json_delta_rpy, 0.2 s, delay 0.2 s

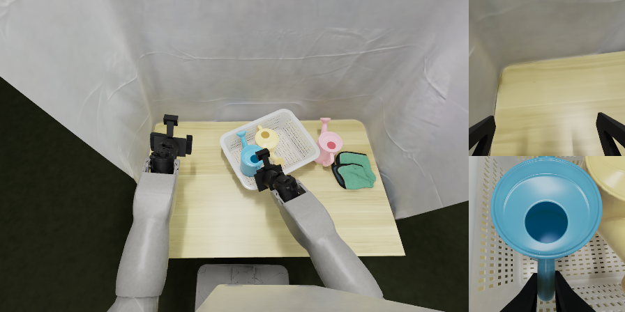R 496 -42 113, 59 25 -77, 41 -91 1, 15. L 589 276 203, 78 8 -62, -2 -99 -14, 89. Base. Head 0 64. Camera 164 64 926, 44 -1 -90, 1 -100 1

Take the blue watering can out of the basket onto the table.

{"right": {"position": {"x": -2.4, "y": -4.7, "z": 4.7}, "rotation": {"roll": 0.2, "pitch": 0.8, "yaw": -0.4}, "grip": 0.00}}
